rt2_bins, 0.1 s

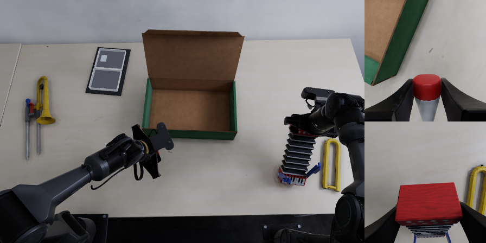R 316 -353 155, 12 -4 -99, -11 -99 3, 76. L 244 108 104, 28 -17 -94, -88 -45 -18, 35. Camera 9 -2 911, 39 3 -92, 5 -100 -1

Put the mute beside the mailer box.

0 129 129 125 129 132 129 71 129 118 129 128 127 124 177
